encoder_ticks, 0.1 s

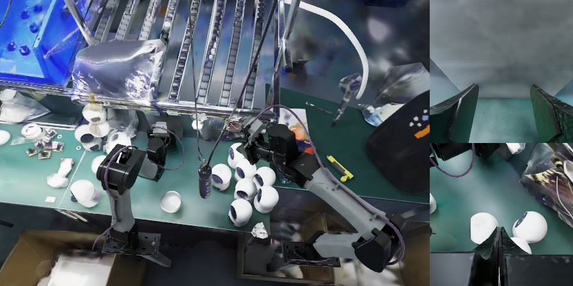R joints 42 77 71 -19 -12 -6, 288 -45 270, 53 74 -42, 81 -58 0, 0. L joints -13 116 39 69 -16 -2, 475 281 57, 99 6 -14, 6 -100 -1, 66. Camera -134 26 983, 53 2 -85, 5 -100 1
2523,2929,2854,1831,1916,1985,0,1900,3368,2487,2830,1861,2029,66

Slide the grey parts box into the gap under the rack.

2523,2929,2854,1831,1916,1985,0,1915,3387,2526,2818,1906,2032,65
